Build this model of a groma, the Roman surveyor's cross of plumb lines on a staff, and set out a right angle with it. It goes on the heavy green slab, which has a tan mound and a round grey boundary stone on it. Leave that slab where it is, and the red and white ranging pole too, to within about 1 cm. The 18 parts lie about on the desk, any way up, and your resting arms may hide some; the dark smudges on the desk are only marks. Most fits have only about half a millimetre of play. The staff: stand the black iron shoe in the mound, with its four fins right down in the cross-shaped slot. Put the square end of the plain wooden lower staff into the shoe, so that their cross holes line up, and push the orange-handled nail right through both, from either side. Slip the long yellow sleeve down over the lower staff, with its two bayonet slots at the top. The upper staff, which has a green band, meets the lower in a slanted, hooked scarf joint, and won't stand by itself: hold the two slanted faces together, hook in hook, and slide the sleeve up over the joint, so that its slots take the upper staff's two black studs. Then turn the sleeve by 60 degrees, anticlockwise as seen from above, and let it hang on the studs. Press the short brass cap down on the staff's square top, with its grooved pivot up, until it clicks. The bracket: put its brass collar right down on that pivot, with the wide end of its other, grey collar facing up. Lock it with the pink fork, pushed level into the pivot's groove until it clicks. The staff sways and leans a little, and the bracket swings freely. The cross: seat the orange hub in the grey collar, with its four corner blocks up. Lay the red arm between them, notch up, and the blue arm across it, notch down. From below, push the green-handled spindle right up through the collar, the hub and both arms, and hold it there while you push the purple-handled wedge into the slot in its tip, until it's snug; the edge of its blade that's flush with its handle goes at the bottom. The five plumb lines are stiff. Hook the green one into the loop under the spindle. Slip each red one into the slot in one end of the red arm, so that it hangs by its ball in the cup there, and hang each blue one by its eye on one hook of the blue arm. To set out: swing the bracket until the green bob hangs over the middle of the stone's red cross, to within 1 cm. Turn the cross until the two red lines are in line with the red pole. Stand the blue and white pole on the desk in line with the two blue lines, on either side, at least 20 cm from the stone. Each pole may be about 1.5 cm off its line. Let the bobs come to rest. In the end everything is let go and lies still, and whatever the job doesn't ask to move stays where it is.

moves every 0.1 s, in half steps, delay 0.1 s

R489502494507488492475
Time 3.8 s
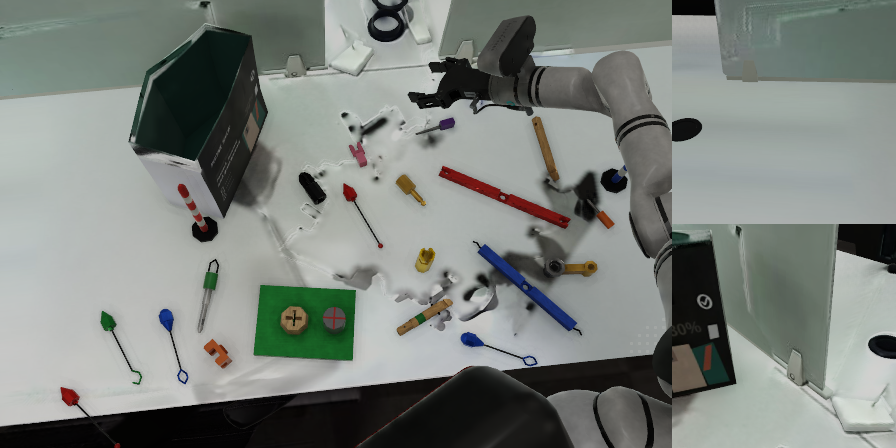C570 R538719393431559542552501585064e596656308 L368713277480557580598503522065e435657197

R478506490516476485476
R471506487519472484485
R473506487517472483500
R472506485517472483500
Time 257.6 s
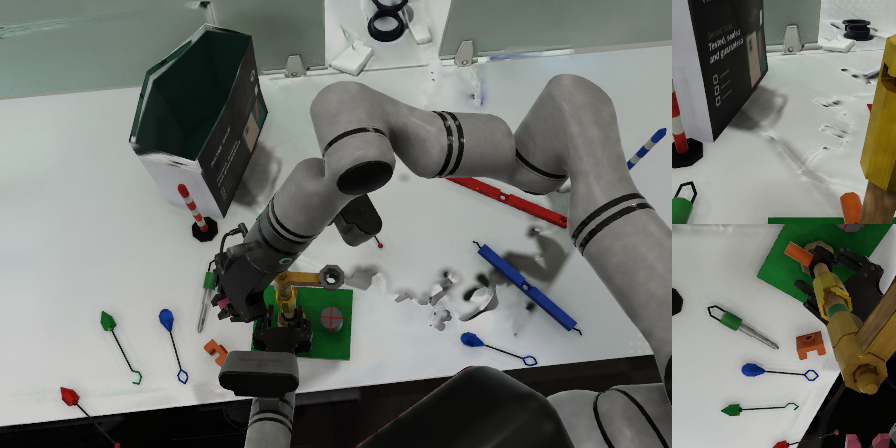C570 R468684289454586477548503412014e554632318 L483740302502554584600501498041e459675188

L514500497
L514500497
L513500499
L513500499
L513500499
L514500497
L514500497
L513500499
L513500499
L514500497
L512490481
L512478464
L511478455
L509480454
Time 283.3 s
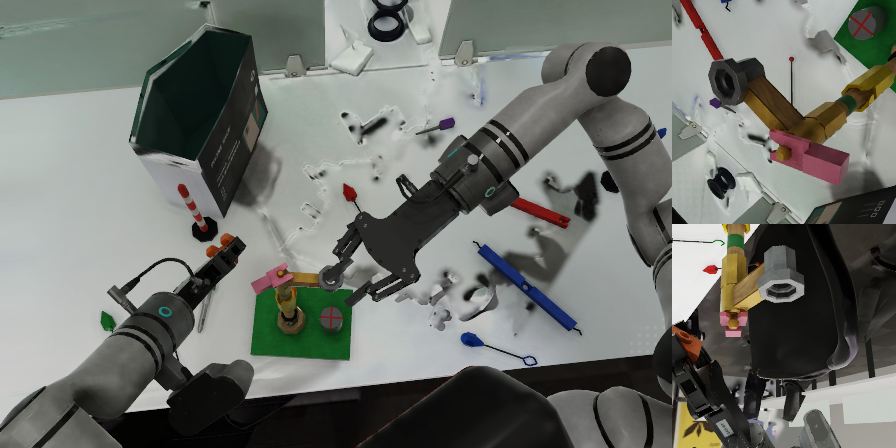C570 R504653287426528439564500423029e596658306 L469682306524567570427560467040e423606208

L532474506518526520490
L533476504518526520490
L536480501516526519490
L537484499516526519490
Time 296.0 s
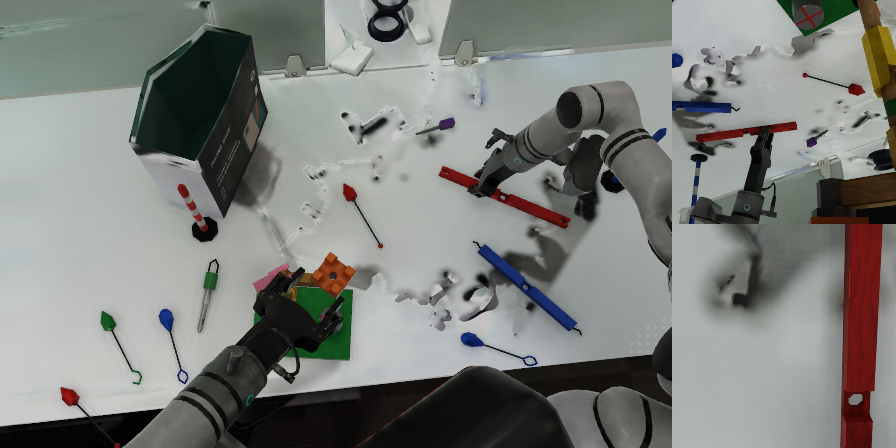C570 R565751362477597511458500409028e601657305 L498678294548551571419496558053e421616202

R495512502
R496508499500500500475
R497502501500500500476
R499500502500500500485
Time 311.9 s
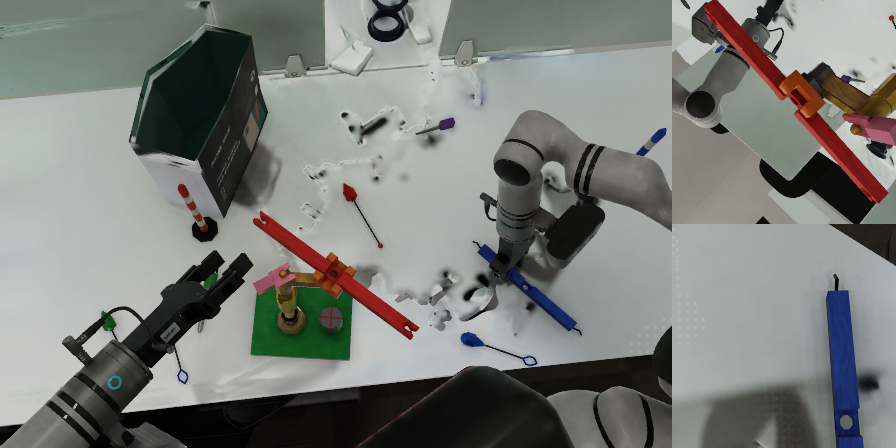C570 R577749322519597483431501428030e602649311 L474663298557524579433569527053e421611191

R501510496498500499493
R501512496500500500493
R501514498
R501508498500500500475
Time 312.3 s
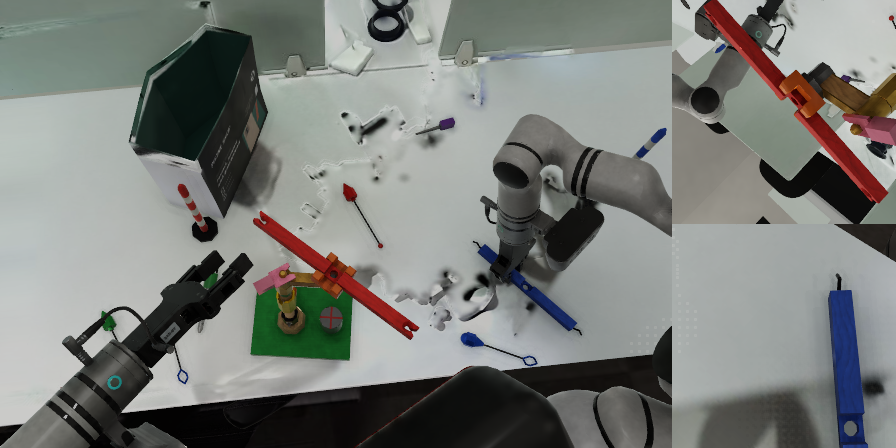C570 R577752321519597483431501428025e602650310 L474663298557524579433569527053e421611191

R501502498500500500476
R500500500500500500485
R500500500500500500485
R500500500500500500485
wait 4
R500460500 L502462518511490504475
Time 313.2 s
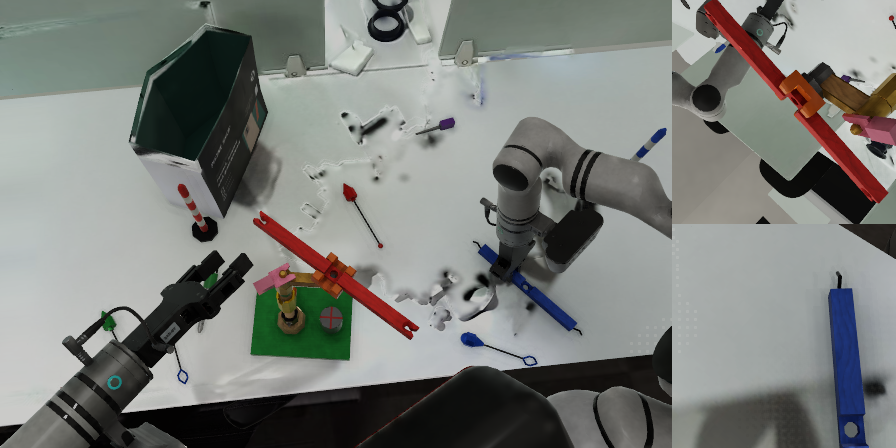C570 R577753321519597483431501428016e602650310 L474663298557524579433569527053e421612190

R497420501 L501424537522480509475
R488402508496508505490 L502422539525476507484
R476400512494516511490 L497442537521474506500
R465416514495520513490 L501460532518478503500
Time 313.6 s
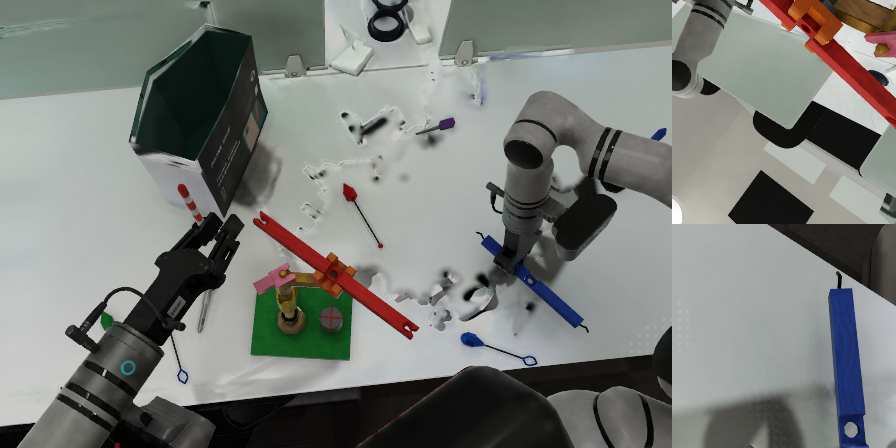C570 R575737320516597479428497431016e605644312 L474648305544514589424558529029e422620185

R461434513492520514490 L502474529516480502500
R464446510492518514490 L503480525515484501500
R463446512492518514490 L505482527515484501500
R460444510491522514490 L503484531518480505500
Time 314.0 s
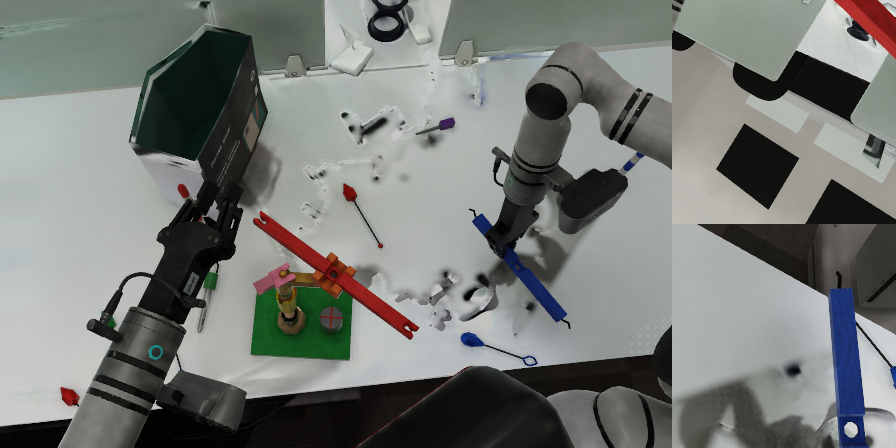C570 R567724322502596472420485442016e607638314 L474642311531504595418551524029e428645184

R464450510493520512490 L505486526516484504500
R462450509492518514490 L504492512507492498500
R457446512492522516490 L501496503
R464454510492518514490
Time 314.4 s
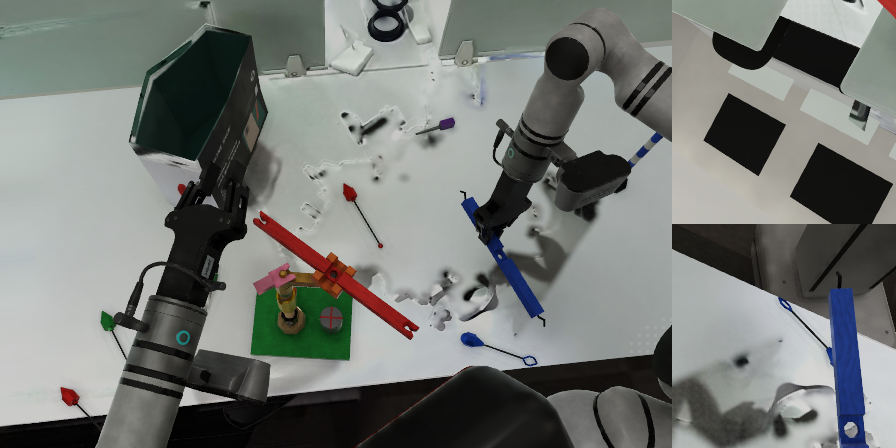C570 R558714324487594467414473457016e607635315 L474641315522497597414547521029e438660188

R464454510492518514490
R455448511492522516490
R462456509492516514490
R465458508492518514490
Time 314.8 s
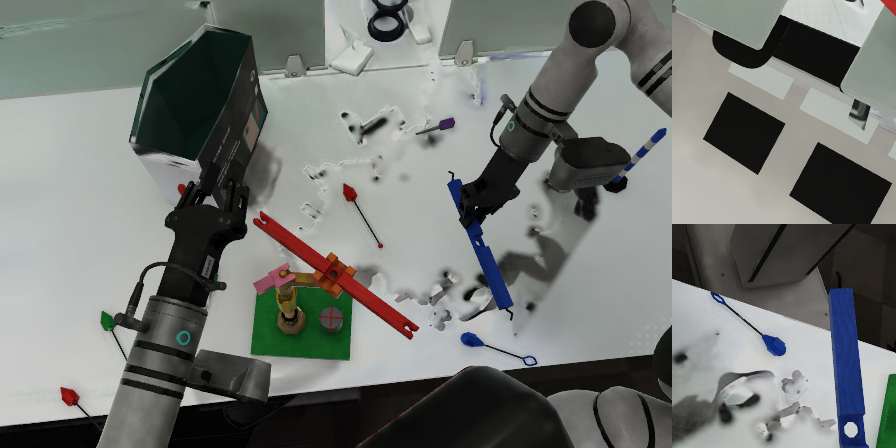C570 R550704326472589465412461471016e607633315 L474640315522497598415548521029e438661188

R455450511491524518490
R465460508492516514490
R464462510493518512490
R453452512491524518490
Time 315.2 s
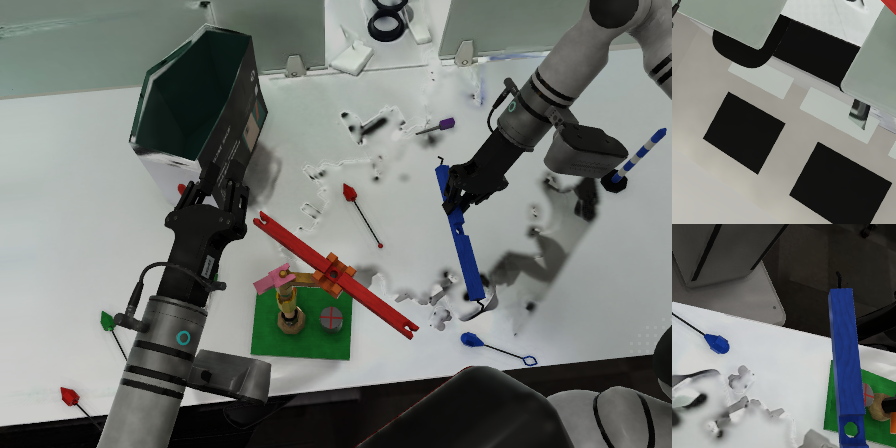C570 R542696327458583464414451487016e608633315 L474640315522497598415548521029e438661188

R465462508494516515490e501512496
R467464507492516514490e502516494
R453458506489522517490
R464468505493516512490
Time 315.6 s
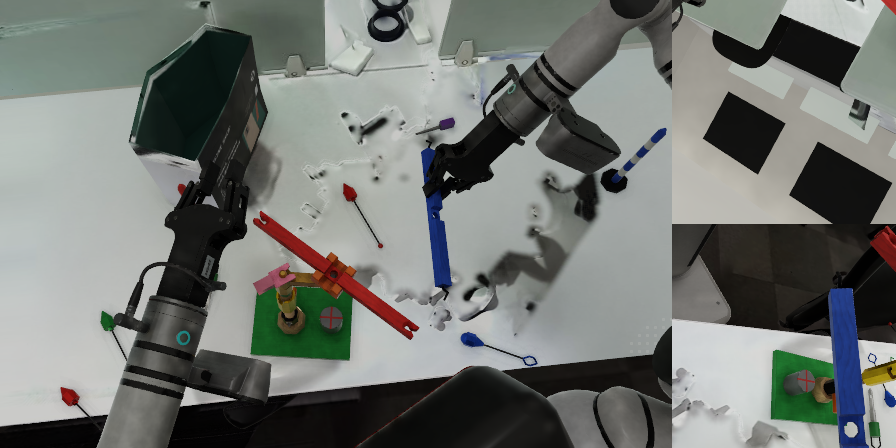C570 R533688330444576467419441503016e609634314 L474640315522497598415548521029e438661188

R463468507492516514490
R451456511490524520490
R466468506494516515490
R466470506492518514490
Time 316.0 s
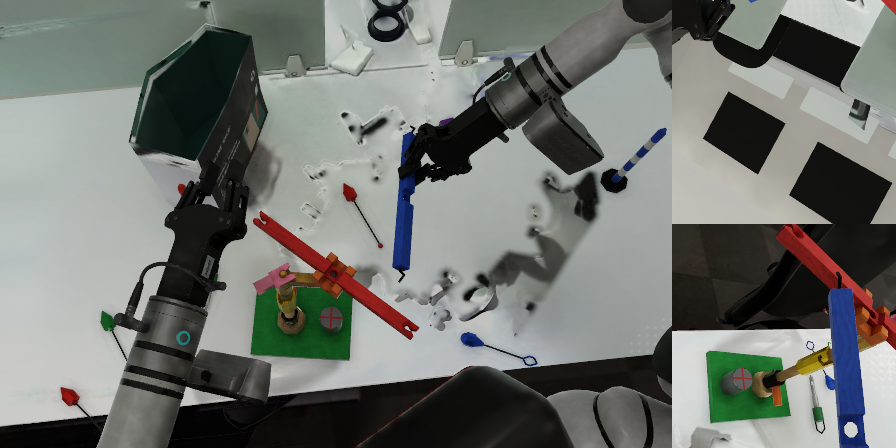C570 R525680331431567472428433518016e610637313 L474640315522497598415548521029e438661188

R451460511488526519490
R466472506494514515490
R466474506493516512490
R451462511489526517490
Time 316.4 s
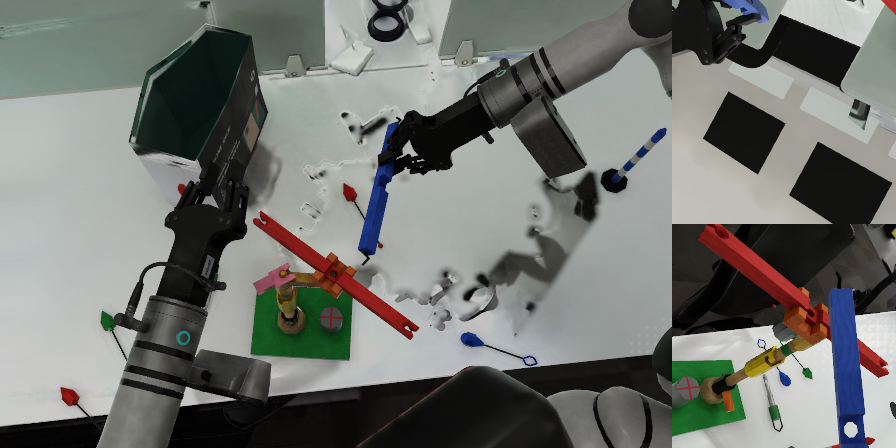C570 R517674333421558478438428532016e612640310 L474640315522497598415548521029e438661188

R466474506494516515490
R473482505495512513490e497528486
R465476508492518514490
R464476505494516515490
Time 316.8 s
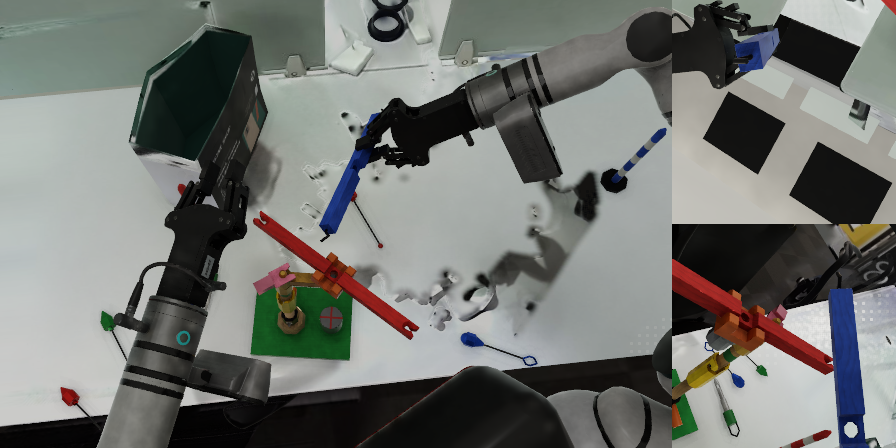C570 R509669335413548487451425544016e612645307 L474640315522497598415548521029e438661188

R481486506497508507490
R485488505498508506490
R481486506497510507490
R482488502497508507490
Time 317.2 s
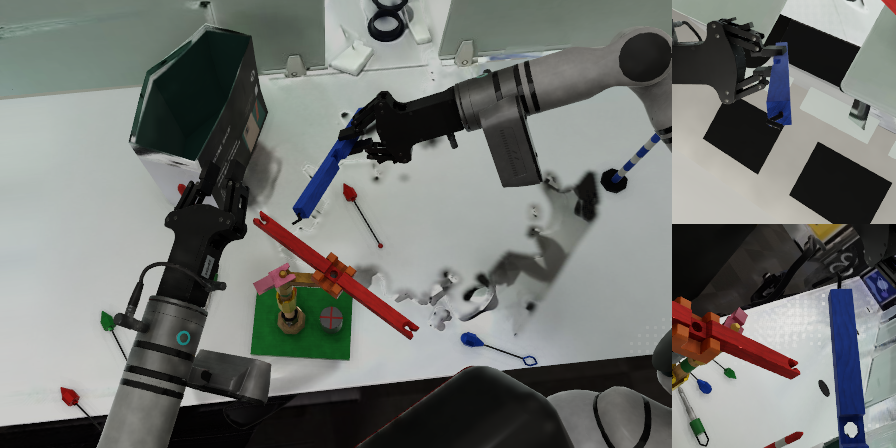C570 R504666336410542493460423550016e612648305 L474640315522497598415548521029e438661188

R486490503498508506490
R487490501498506506490
R487492501498506506490
R487494501496506505490
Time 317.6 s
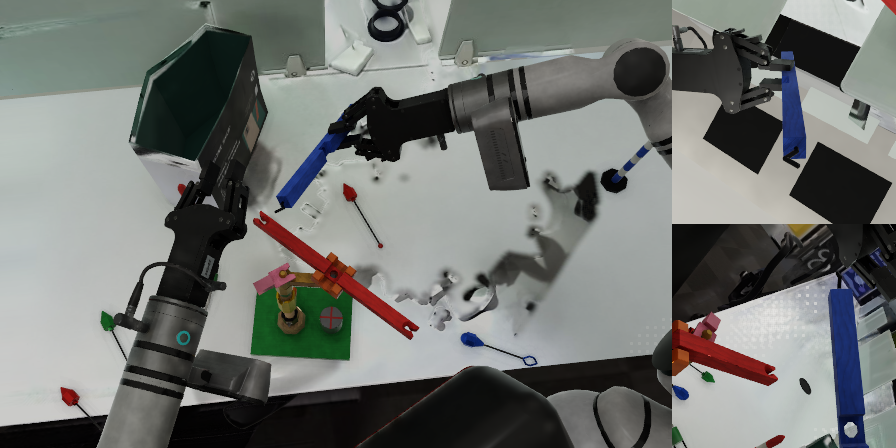C570 R501664337408538497466423554016e612650304 L474640315522497598415548521029e438661188

R489494500498504506490
R494496500
hold
hold
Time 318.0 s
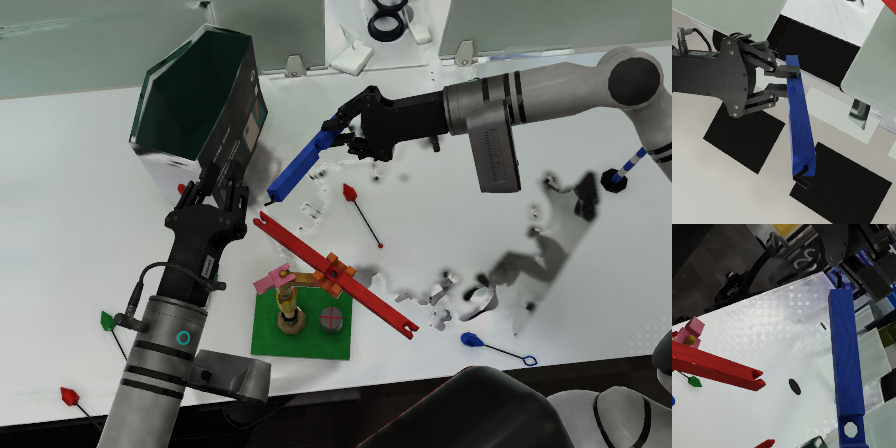C570 R500663337407536499470423556016e612651303 L474640315522497598415548521029e438661188

hold
L527488495505508498500
L553474490508514495500
L553510495503506497500
L542546501498498499500
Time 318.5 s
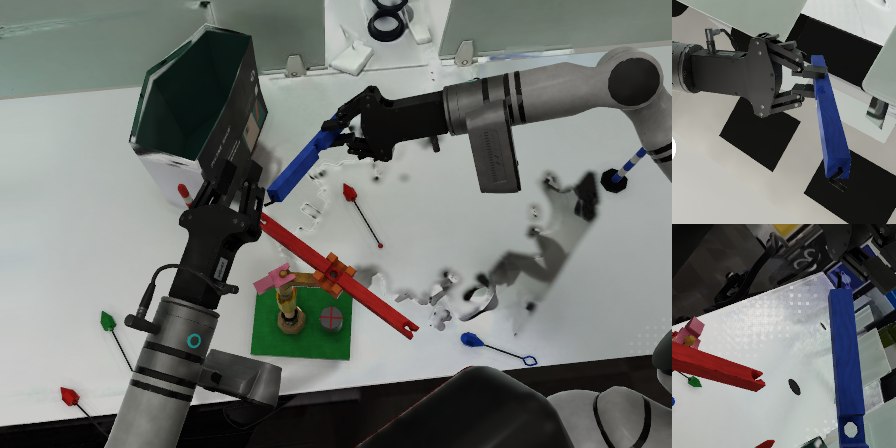C570 R499663337407536499470423556016e612651303 L480638314526493596416548526029e440662189

L533560504496494499500
L520542503498494499500e563544492
L517532513
L518526520496498499500
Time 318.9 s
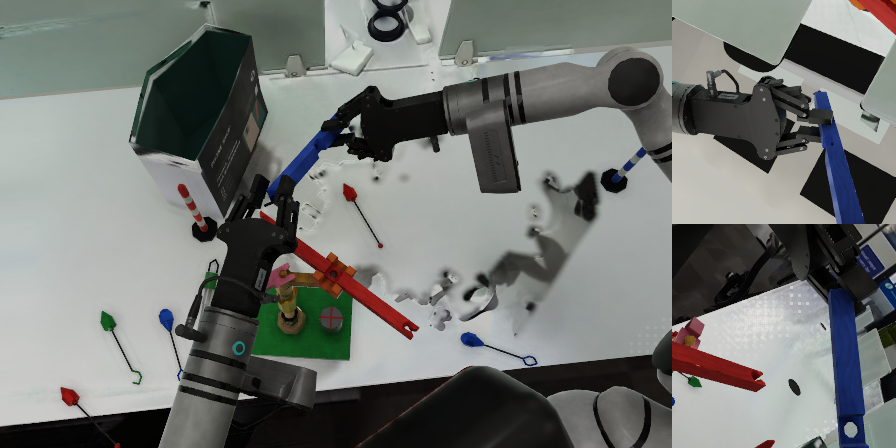C570 R499663337407536499470423556016e612651303 L487647315524494597415547523029e451671188

L519524518
L516518515e536518512
L512516513499498502500e535516509
L508510512
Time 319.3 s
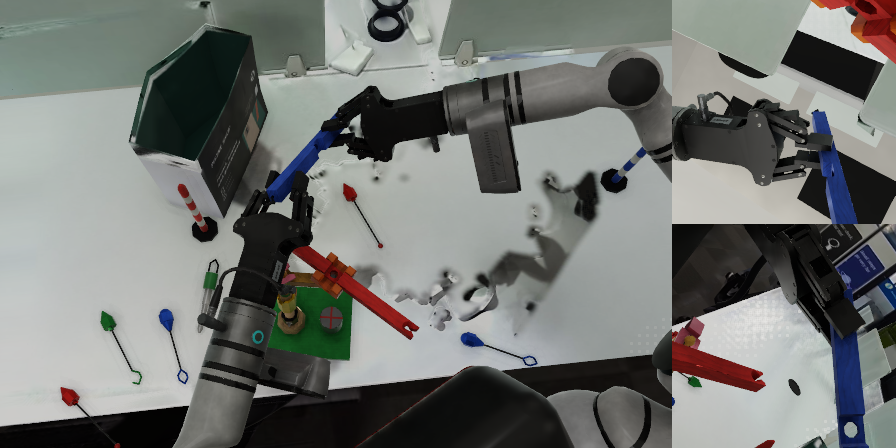C570 R499663337407536499470423556016e612651303 L490652318523496597414546522029e458675191

L507508511
L506504513
L505500515
L503500514
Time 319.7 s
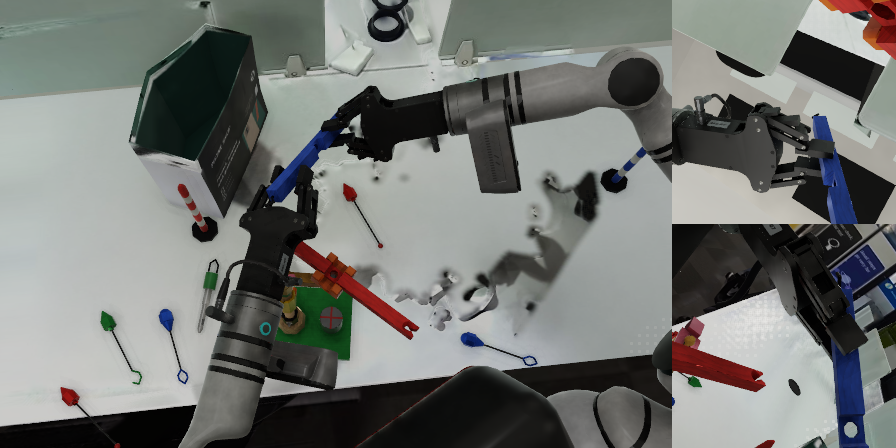C570 R499663337407536499470423556016e612651303 L491653320522496598414547521029e460676193

L503502510498500499471
L503502503498500499471
L502500501500500500484
L502500501500500500487
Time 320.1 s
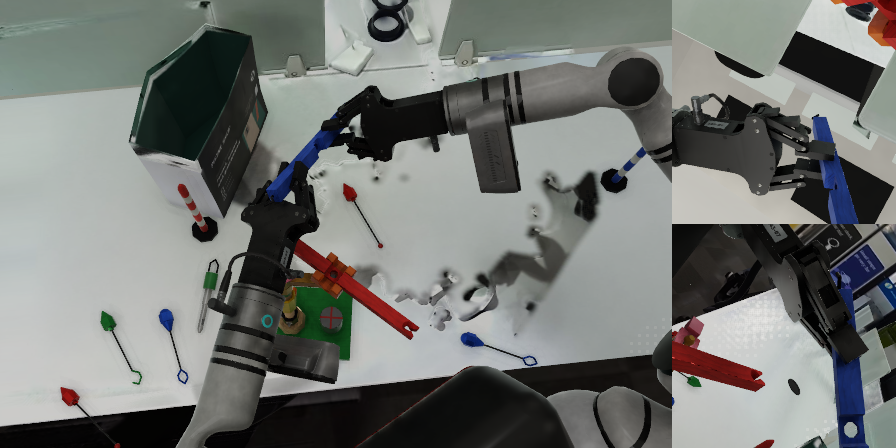C570 R499663337407536499470422555016e612651303 L491653322522497598414547521013e461676195

L502500501500500500487
L502500501500502500487
hold
Le507502498
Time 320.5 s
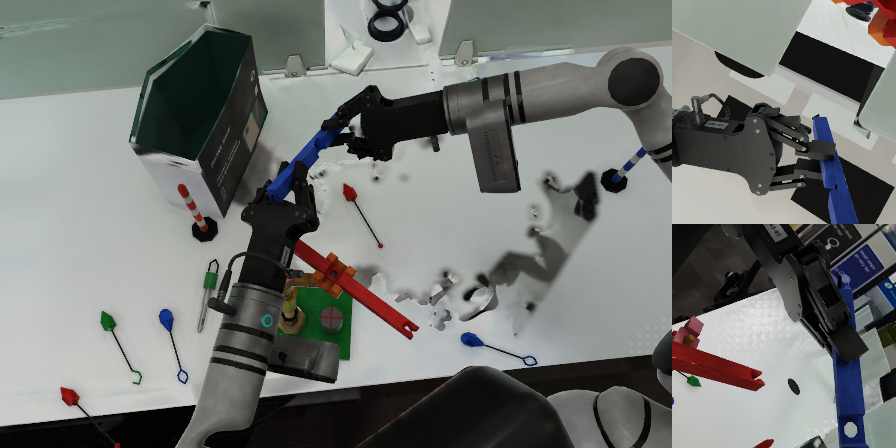C570 R499663337407536499470422555016e612651303 L491653322522497598414547521013e461676195

Le509504499
hold
hold
hold
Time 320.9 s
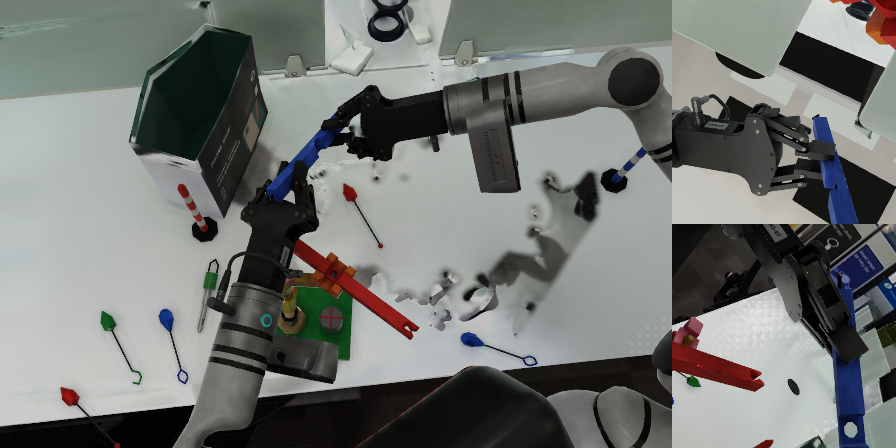C570 R499663337406535499470422555016e612651303 L491653322522497597414547521013e461677195

R500500500501500498516
R500500500501500498516
R500498500500500500513
hold
hold
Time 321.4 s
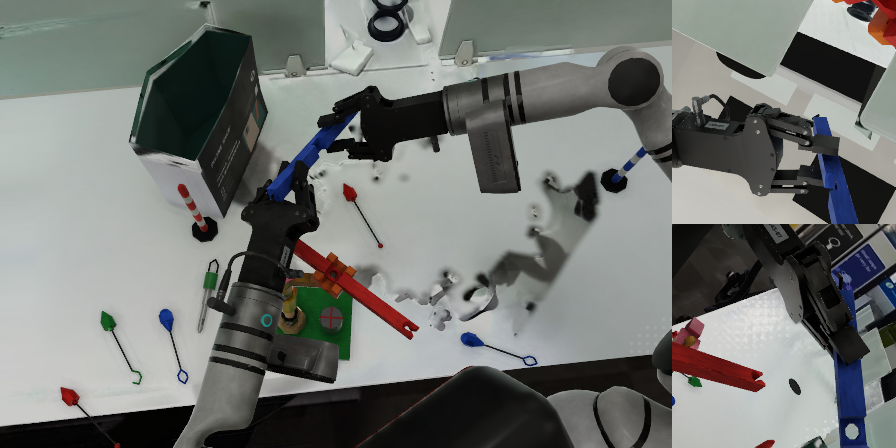C570 R499663337407536499470423555030e612651303 L491653322522497597414547521013e462677195

hold
R519492501
R538486502
R545484504
R546484503
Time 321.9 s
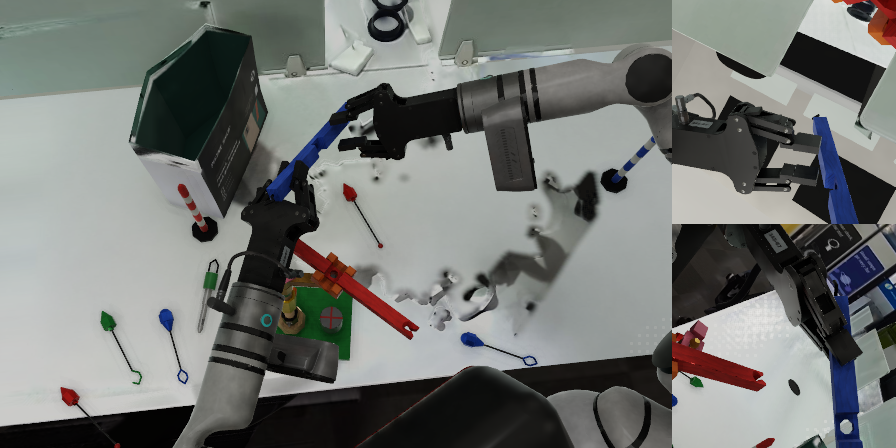C570 R504661337407536499470423556030e614650302 L491653322522497597414547521013e462677195

R515496495510490497500
R484508485519478494500
R469508480520474493500
R468508482522474493500
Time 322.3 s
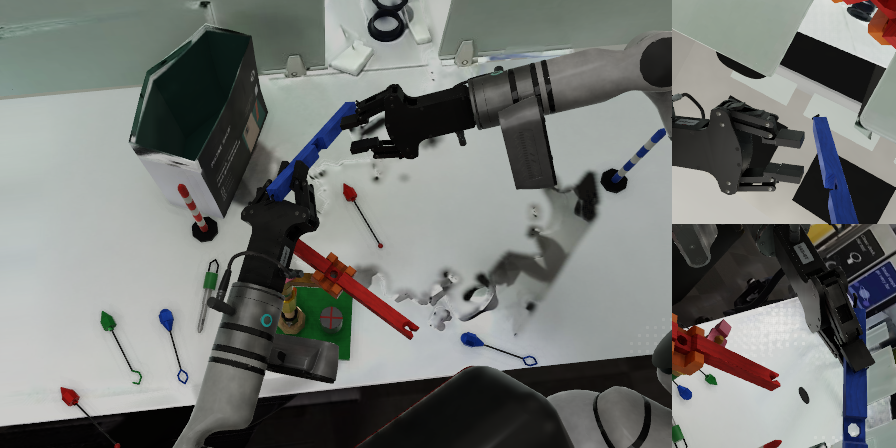C570 R506660335408538494464419547030e614648303 L491653322522497597414547521013e462677195

R468508483523474491500
R468508482523474491500
R467506481524474494500
R467508481522474493500 L505496498
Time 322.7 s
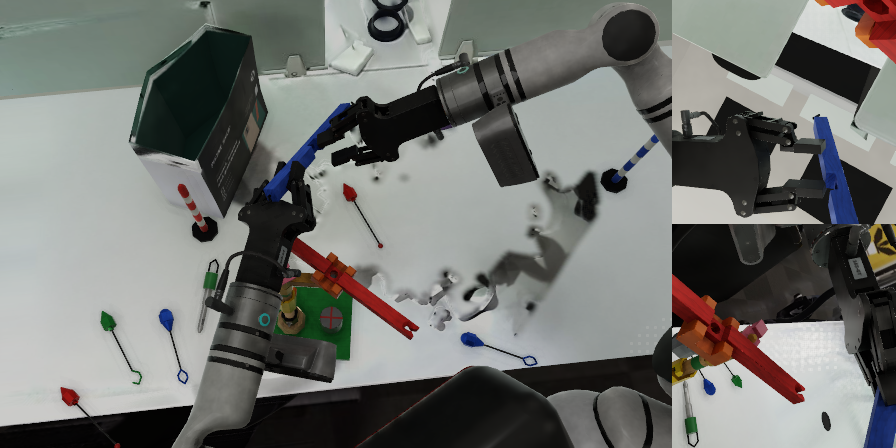C570 R499663331413546482451416522030e605645311 L490654323521498598414547519013e462677195

R465508478520472493500 L511490498
R465508474520470493500 L511490498
R466506466519470494500 L520486497503504497490
R468502460514474497500 L529480496505506498490
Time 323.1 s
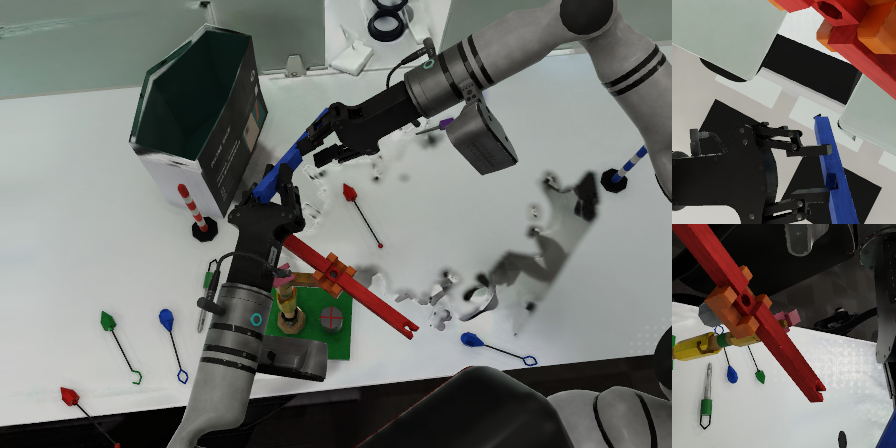C570 R495665331418553477445417502030e597641317 L487656323519500598413546517013e461677194

R470500454510476497500 L534476496506508496490
R475498454504480500500 L538472495507508494490
R472498449502482501500 L540472496507508494490
R469498447503482499500 L540470496507510494490
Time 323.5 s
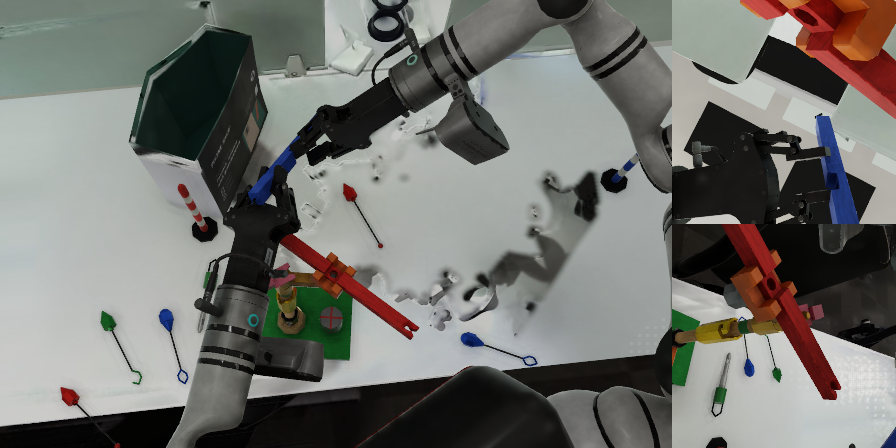C570 R492667332424560476442420487028e592637320 L485657323517501599412545515014e462677194

R467496445502480501500 L540470496507510494490
R466492442502478501500e462504505 L541470494508510495486
R465492440502478501500 L543470495508510495485
R467490440500480504500 L543470495507510494484
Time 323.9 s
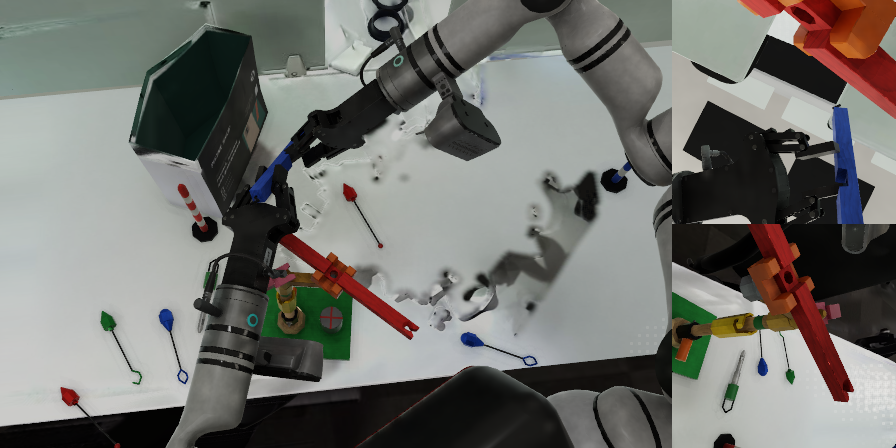C570 R491668332428564475440423478027e588636321 L485657323517501599412545515017e462677194

R473490443496486505500 L543474495507510494483
R473488443494488504500 L543474495507510494483
R472488444493488506500 L543474495507510494483
R474486445493488506500 L544474496507510494490
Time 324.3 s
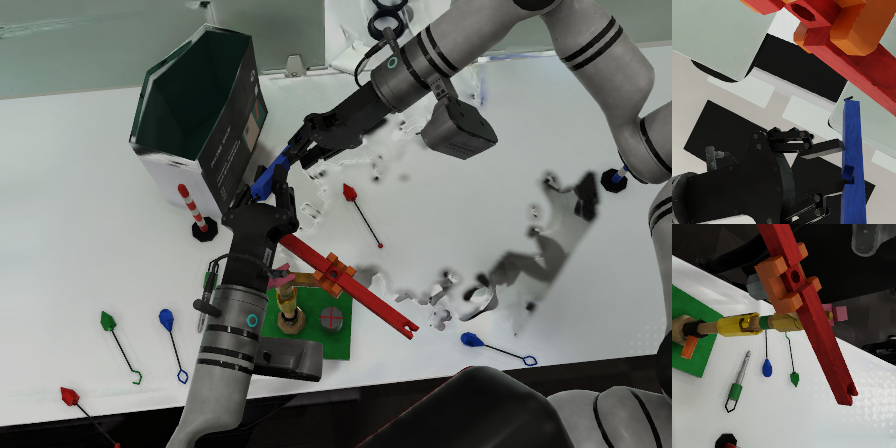C570 R490669331429565474440424475027e586635321 L485657323517501599412545515018e462677194

R474486445493490506500 L544474496507510494490
R476486446493490506500 L544474497507510494490
R475484448493488506500 L544474497507510494490
R477486448493488506500 L544474496507510494490
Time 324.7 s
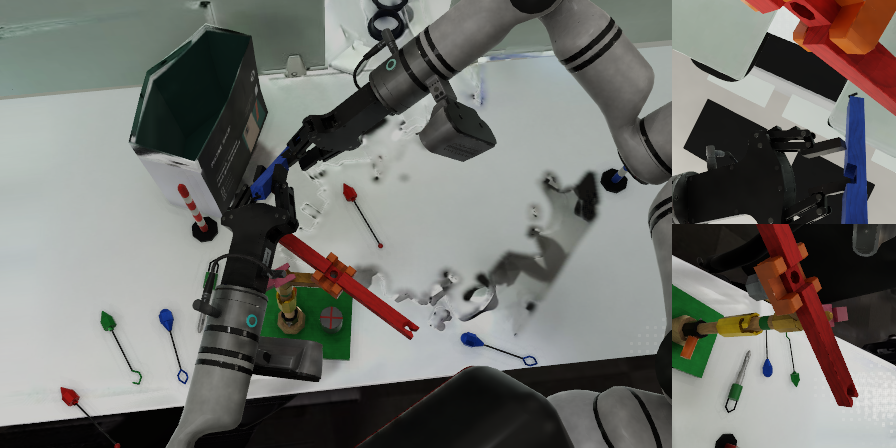C570 R490669331429566474439424475026e586635321 L485657323516500599412545515019e462677193

R477484448493488506500 L544474496507510494490
R477484448493488508500 L544474496507510494490
R478484451493488508500 L544474496507510494490
R478482451493490506500 L544476496505510493490
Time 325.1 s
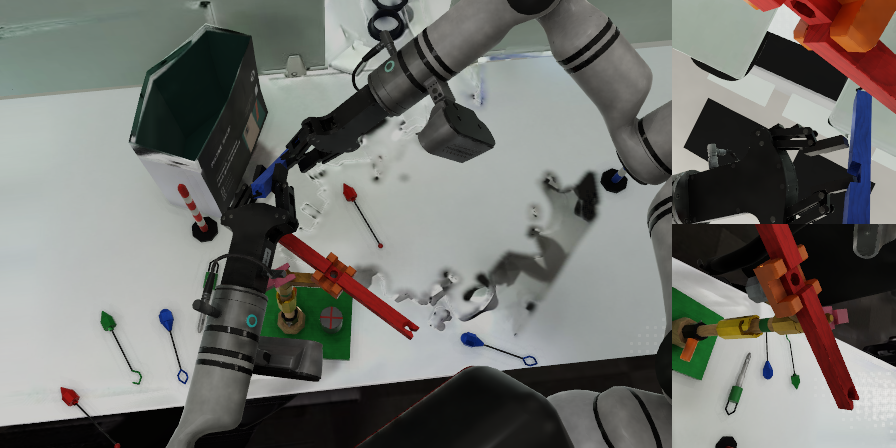C570 R490669330429566474439424475026e586636321 L485656323516500599412544515020e462677193

R479482454493490506500 L544476496505510493490
R480480456495488509500 L544478497505510493490
R478478462495490509500 L542480497505510493490
R479478464495492509500 L542480497504510495490
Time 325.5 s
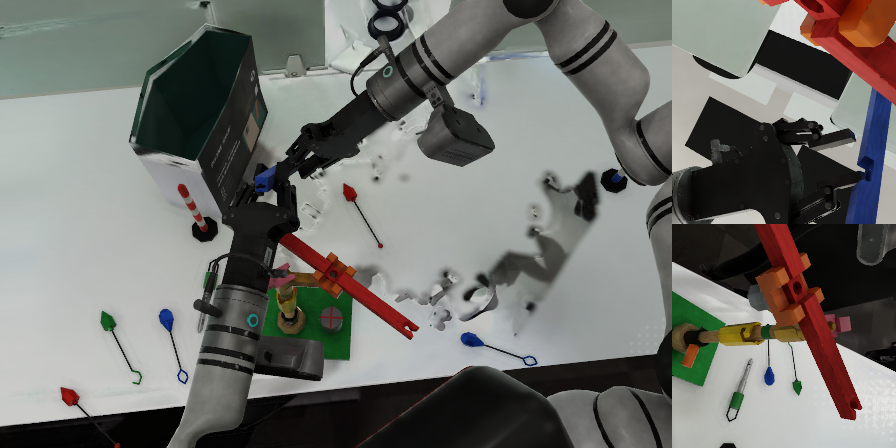C570 R490670329430566473439425475026e585636321 L485656323517500599412545515022e462677194

R479478466495492509500 L542482497504510495490
R479478466495492509500 L542484497504510495490
R479478466495492509500 L540484496504510495490
R479478466495492509500 L540484496504510495490
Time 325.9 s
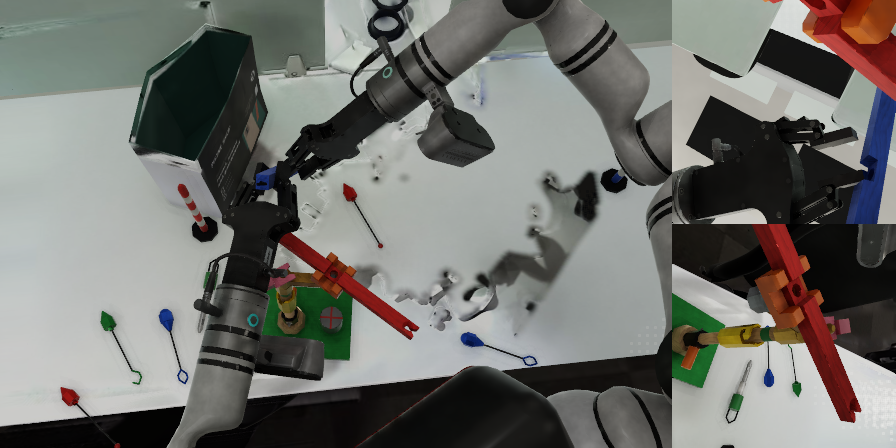C570 R490670328430566472439425475026e585636321 L485655323517499599412545515022e462677194

R478478468495492509500 L540484496502510494490
R480478469495494509500 L540484496502510494490
R480478469495494509500 L540484496503510493490
R478478468495492509500 L540484496503510493490
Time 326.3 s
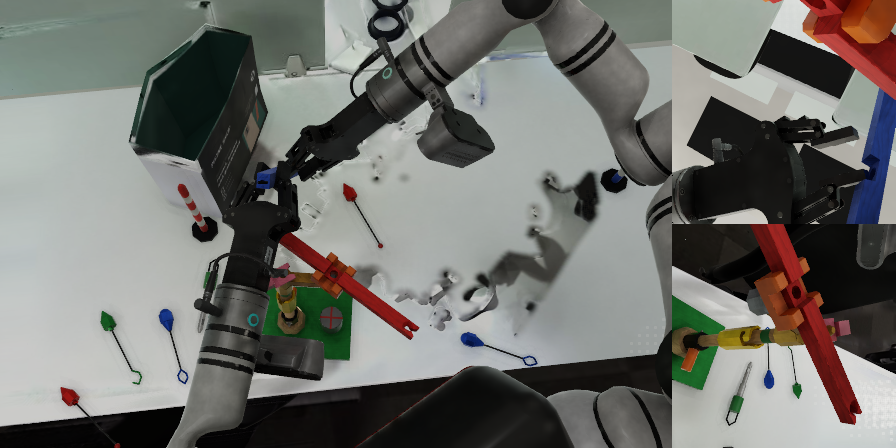C570 R490670328430566472439425475026e585636321 L485655323517499599412544516022e462677194

R477476470495492509500 L540484496502510494490
R479476471495494509500 L538484495504510495490
R479476471496494509500 L538484495505510493490
R479476471496494509500 L540486496503508493490
